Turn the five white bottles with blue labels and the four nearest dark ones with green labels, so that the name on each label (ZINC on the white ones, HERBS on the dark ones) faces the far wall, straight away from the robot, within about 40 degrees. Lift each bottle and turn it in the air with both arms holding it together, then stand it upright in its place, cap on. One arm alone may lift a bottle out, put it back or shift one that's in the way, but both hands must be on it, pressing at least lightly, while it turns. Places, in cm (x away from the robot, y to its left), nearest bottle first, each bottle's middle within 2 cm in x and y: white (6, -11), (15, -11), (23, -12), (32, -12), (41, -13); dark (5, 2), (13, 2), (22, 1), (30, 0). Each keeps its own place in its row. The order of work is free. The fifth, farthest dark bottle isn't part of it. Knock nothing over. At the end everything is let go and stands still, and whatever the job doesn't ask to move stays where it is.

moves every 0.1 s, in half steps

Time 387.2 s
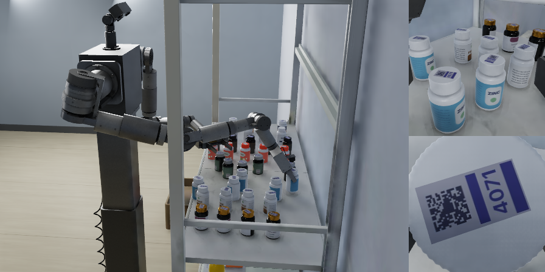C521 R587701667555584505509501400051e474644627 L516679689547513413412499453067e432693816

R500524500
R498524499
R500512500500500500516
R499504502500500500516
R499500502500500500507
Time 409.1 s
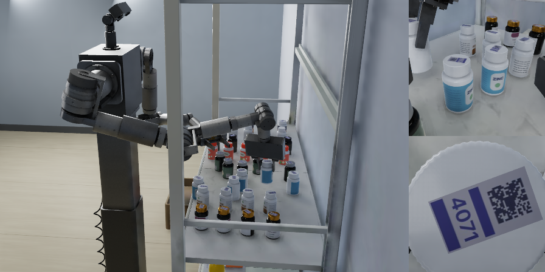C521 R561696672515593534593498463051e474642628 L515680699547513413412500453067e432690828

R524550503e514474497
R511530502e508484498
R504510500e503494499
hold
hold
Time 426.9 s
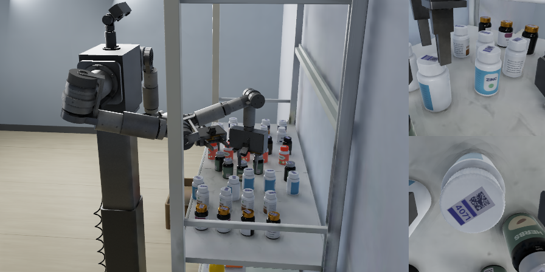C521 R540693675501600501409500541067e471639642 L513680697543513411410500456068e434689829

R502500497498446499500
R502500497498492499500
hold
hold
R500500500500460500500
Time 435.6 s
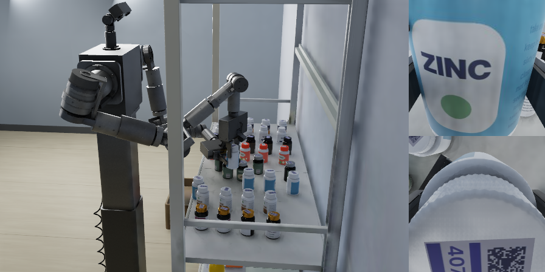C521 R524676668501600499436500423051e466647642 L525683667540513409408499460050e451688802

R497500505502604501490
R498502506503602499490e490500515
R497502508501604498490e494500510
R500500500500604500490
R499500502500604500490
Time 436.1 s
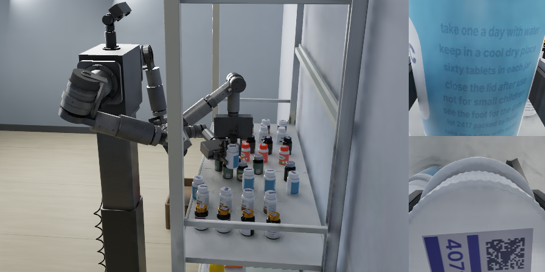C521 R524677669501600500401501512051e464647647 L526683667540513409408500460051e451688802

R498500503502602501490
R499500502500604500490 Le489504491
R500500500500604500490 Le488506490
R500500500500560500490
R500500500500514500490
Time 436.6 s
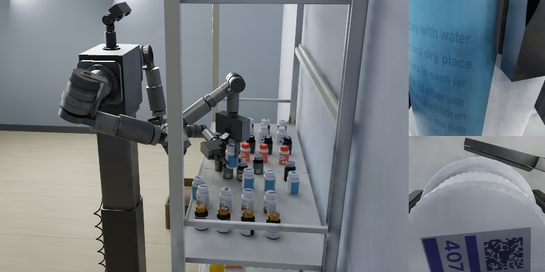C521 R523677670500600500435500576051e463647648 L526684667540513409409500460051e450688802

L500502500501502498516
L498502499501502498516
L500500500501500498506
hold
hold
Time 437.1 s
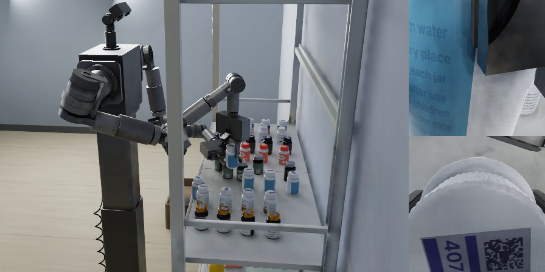C521 R523677670500600500436500577051e463647648 L525684667539513409408499460067e450688802

hold
hold
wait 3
L494502517e497500519
L475502558498504499500e492500568
L449504603499508497500e486492626
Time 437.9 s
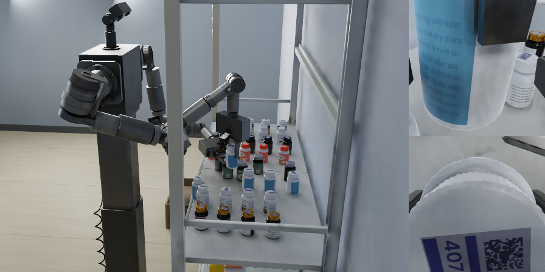C521 R523677670500600500436500577051e463647648 L522683674538511408407500462067e449688811

L430500628503510499500e482478659
L413494632504514500500e479462667
L417488611503514502500e482456643
L445492572503508502500e487464594
L478500531e494484539
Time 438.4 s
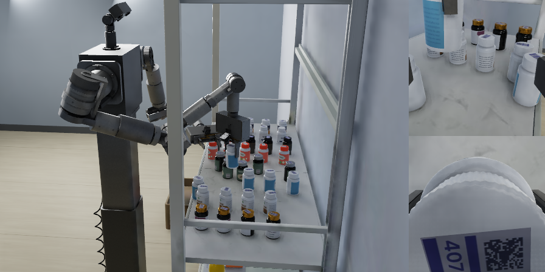C521 R523677670500600500436500577051e463647648 L505680699529513405404500471067e445681842

L495502508
hold
hold
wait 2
R502530511e494512498
R501598536e475542494
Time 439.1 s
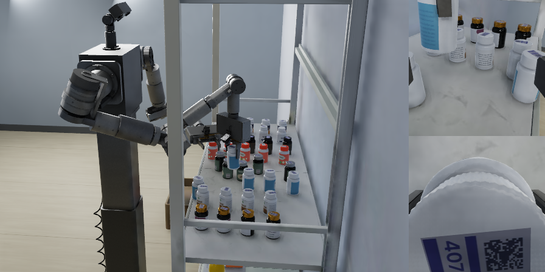C521 R525681672502600501436501577051e462648648 L504680700529513405404500471067e445680843

R487654554e459564493
R476636544e462556492
R481566519e482528495
R494516501
hold
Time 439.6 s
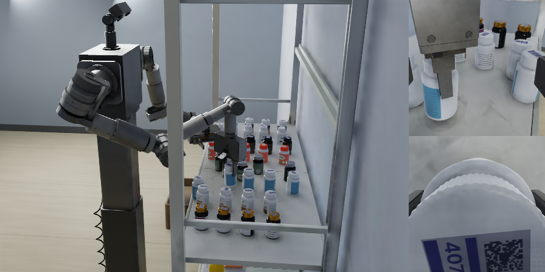C521 R522702679501600500436500577051e456657647 L504680700529513405404500471067e445680843

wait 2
R498512499
R498524499
R497524501
R497512501500500500517
R500504500500500500516
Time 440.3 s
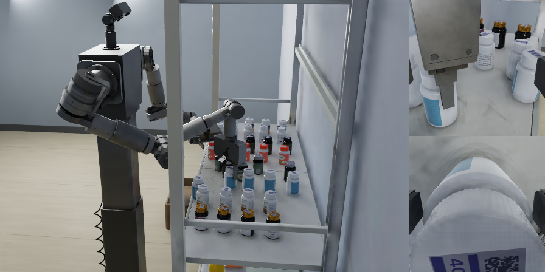C521 R522705679501600500436500577064e455658647 L504680700529513405404500471067e445680843

R500502500500500500506
hold
hold
hold
R500488500
R501476498
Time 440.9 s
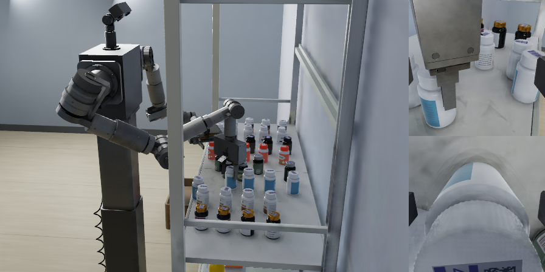C521 R522704679501600500436500577067e456658647 L504680700529513405404500471067e445680843

R503472499
R502470501
R500470500
R500472500
R503472499
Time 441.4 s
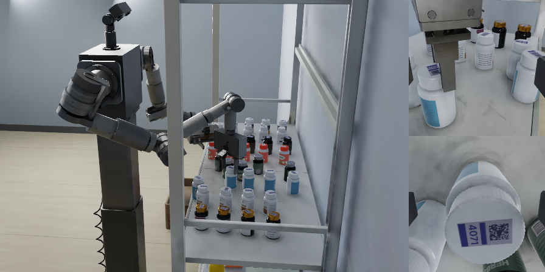C521 R522697678501600500436501577067e458656646 L504680700529513405404500471067e445680843

R502470501
R502470501
R502484501500466500500
R502494501500432500500
R501498498500424500500
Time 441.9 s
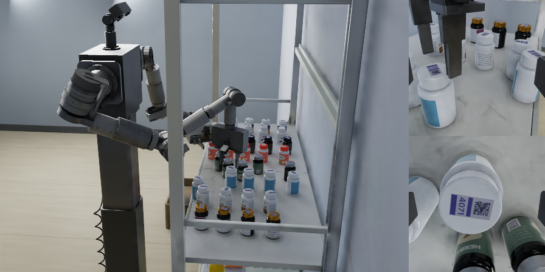C521 R522693680501600501414500551067e460653645 L504680700529513405404500471067e445680843

R503500495498426499500e523500460
R503500495498460499500e517500470
R504500490498494499500
hold
hold
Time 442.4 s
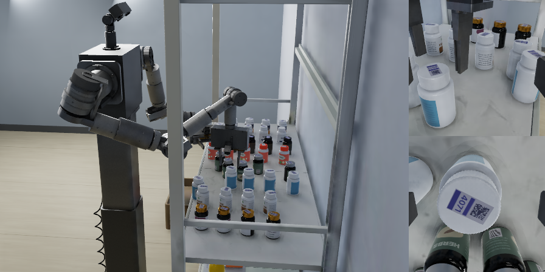C521 R522693679501600501404501528067e463654640 L504680700529513405404500471067e445680843

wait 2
R496498495e499504494
R485494483503500499500e496516481
R467492467e490534463
R447492452503498499500e484546447
R429496440504494498500e476556437
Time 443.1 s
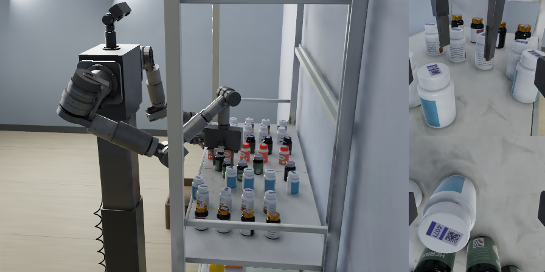C521 R513690672501600504404500526067e461660632 L504680700529513405404500471067e445680843

R414502433501492498500e469558430
R404508431497488501500e466554431
R407510438496488500500e466546438
R421510449494490498500e472536451
R450508466496492500500e481522471
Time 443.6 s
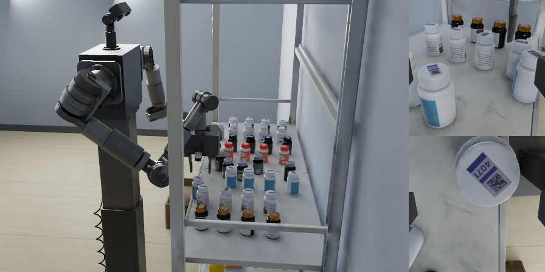C521 R491691658501600501401501517067e453672618 L504680700529513405404500471067e445680843

R481506485e493508488
R497504498
hold
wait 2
R500512500
R501524498
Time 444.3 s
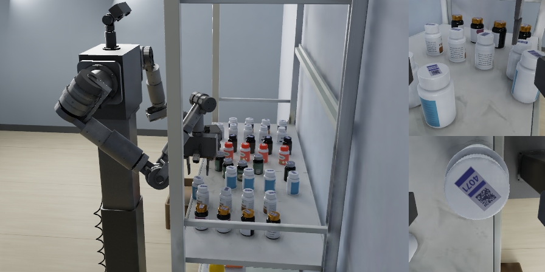C521 R490693657502600501401501516067e452673616 L504680700529513405404500471067e445680843

R499528497
R498520496
R497520498e500502478
R500526500e499504476
R502528494
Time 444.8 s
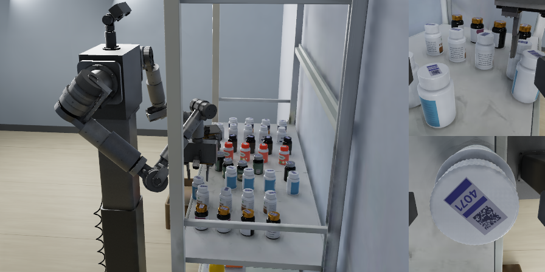C521 R489699657501600501401501516067e450676612 L504680700529513405404500471067e445680843

R500520496
R499518497
R499520497
R498520499
R498518499e502500482
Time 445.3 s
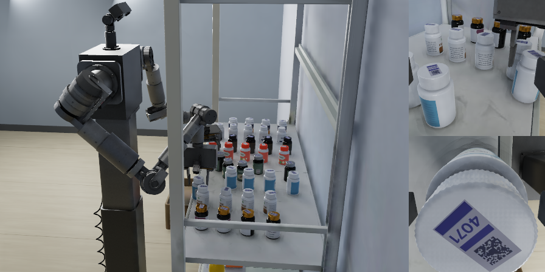C521 R489704657501600501401501516067e448677611 L504680700529513405404500471067e445680843

R500516500e505498482
R502510494
R499504497499500502469
R500502500499500502469
R502500501500500500486
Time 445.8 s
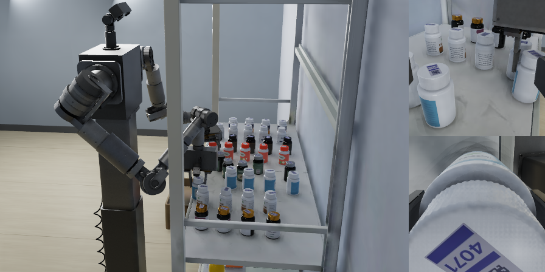C521 R489706656500600501401500516050e448677608 L504680700529513405404500471067e445680843

R500500500500500500486
R500500500500500500486
R500488500
R500476500
R502482501
R502482501
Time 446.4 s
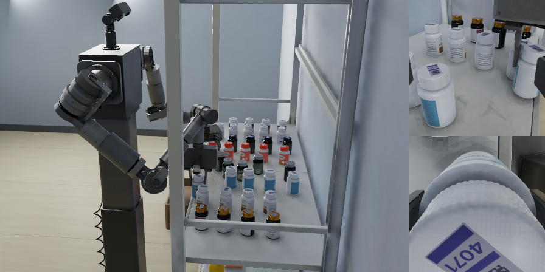C521 R489703655500600500401500516050e449676608 L504680700529513405404500471067e445680843

R500474500e523482491
R502480501e521484485
R507492497
hold
hold
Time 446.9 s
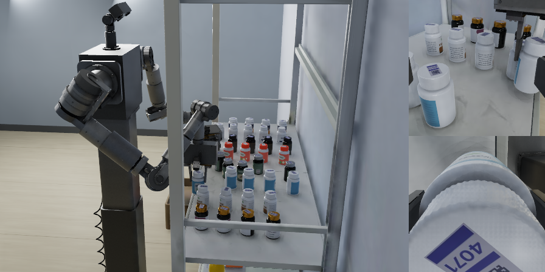C521 R489700656500600501401500516050e454672609 L504680700529513405404500471067e445680843

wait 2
R513488509e513490509
R550456530e545458533
R582416554501502498490e577422558
R589390573e586398574
R572392570e574398571
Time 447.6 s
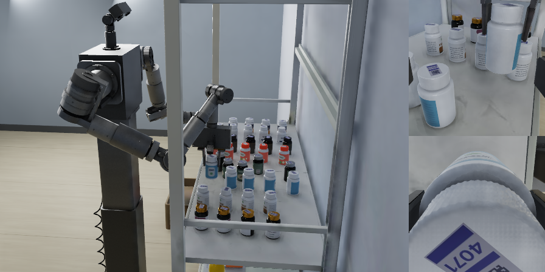C521 R504684666500600501402500517050e466659618 L504680700529513405404500471067e445680843

R544424550499496497490e545426548
R519464522e519466522
R504490505
hold
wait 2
L504506486e508502488
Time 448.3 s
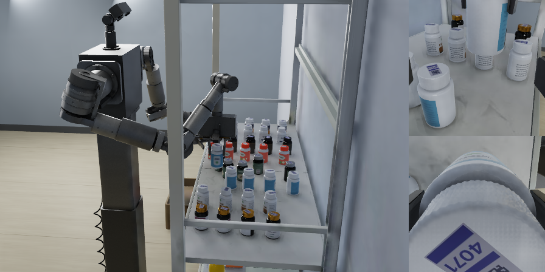C521 R508677670501600500401501516050e471651623 L504680699529513405404499471067e446681841

L515518455500504500500e524510458
L523526415500508500500e542518420
L527518387499512502500e554516392
L521504374497514501500e560508384
L514490385496512500500e552500396
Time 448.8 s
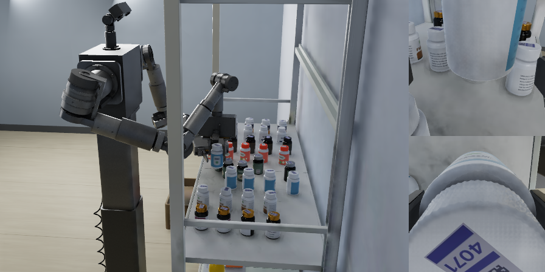C521 R508677670501600500401501516050e471651623 L509686676520514403402499480067e455683823

L505488422498508499500e532496431
L503490466e515498469
L501494491
hold
hold
hold
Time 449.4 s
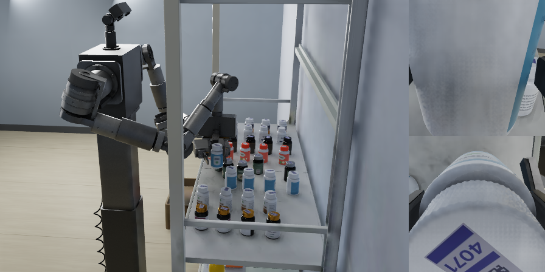C521 R508677670501600500401501516050e471651623 L509684669517513402402499482067e459683815

L500500500500500500479
L500500500500500500479
L500500500500500500493
hold
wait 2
R500500500500454500490
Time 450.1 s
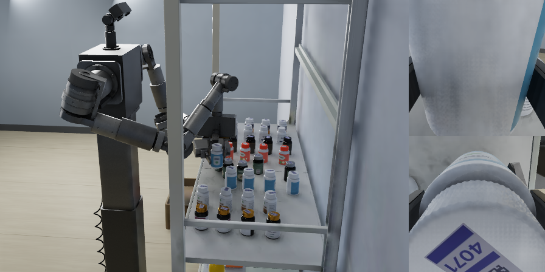C521 R508677671501600500400501509051e471651622 L509684669517513402402499482050e459683814

R500500500499408502490
R503500495498398499490 L500500500500500500507
R503500495498396499490 Le480512487
R503500495498396499490 Le475516484
R503498495498396499490
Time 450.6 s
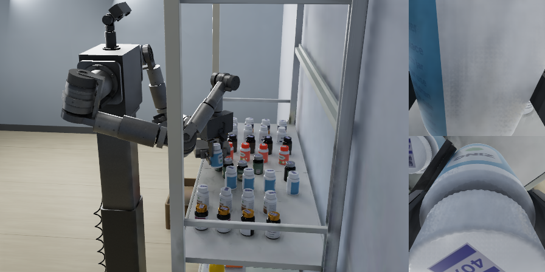C521 R508677672500600501437501423051e475646616 L509685668517513402402500483052e456685813

R504498493498396499490e508490488
R505498496500396500490e501498498
R500500500500442500490 Le478512486
R500500500500486500490 Le478512486
L498500499497500501516
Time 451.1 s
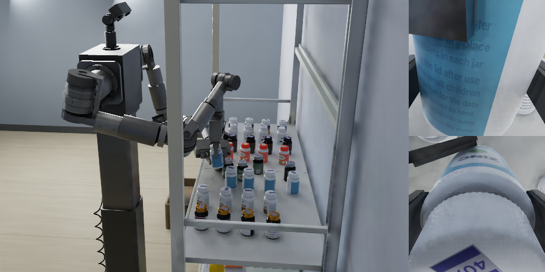C521 R508677671501600500487500401050e476644614 L509684668518513402402499482057e454686812

L500500500500500500516
L502502501501500498505
hold
hold
hold
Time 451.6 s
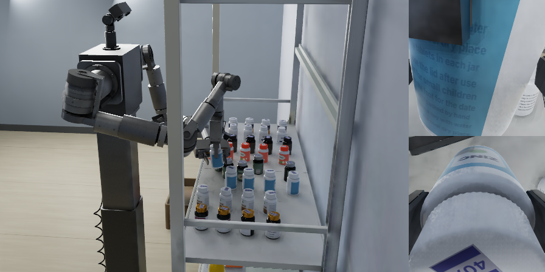C521 R508677671501600500488500401050e476644614 L509685668517513402402499482068e454686812

hold
hold
hold
hold
L498500518e500498519
L496502566e496490569
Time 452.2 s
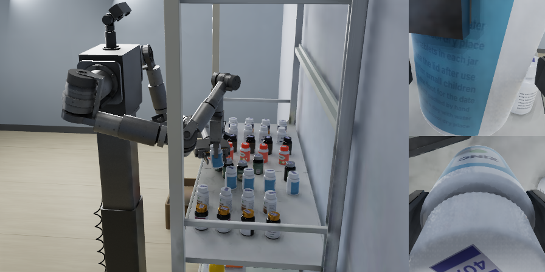C521 R508677671501600500488500401050e476644614 L508684671517512402402499483068e454685816

L490504619e490476624
L483500653e483460657
L474492652e480444661
L471488627e484438637
L479492581e489454588
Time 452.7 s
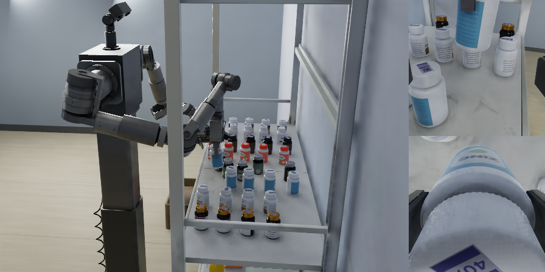C521 R508677671501600500488500401050e476645614 L503681704517512402402499482068e450675847

L490500534e495480535
L496504510
hold
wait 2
R483556520e481536507
R443654559e439596521
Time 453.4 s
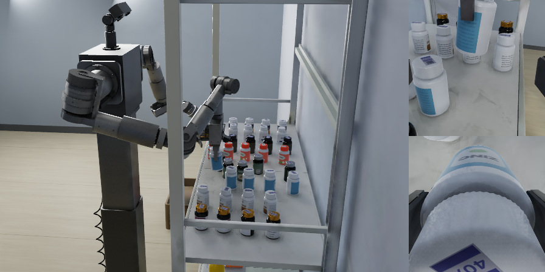C521 R507685674502600501487501401050e474648614 L502681706518513402402499482068e450673851

R422674566e424606525
R443592537e456558517
R480522509
hold
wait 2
R500512500
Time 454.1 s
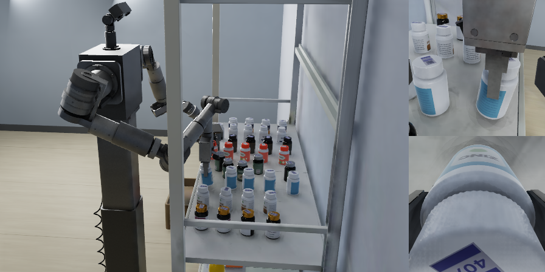C521 R498702681501600500488500401050e465660617 L502681706518513402402499482068e450673851

R500524500
R500522500
R498512499500500500517
R498504499500500500517e491508506
R500502500500500500507e493508507
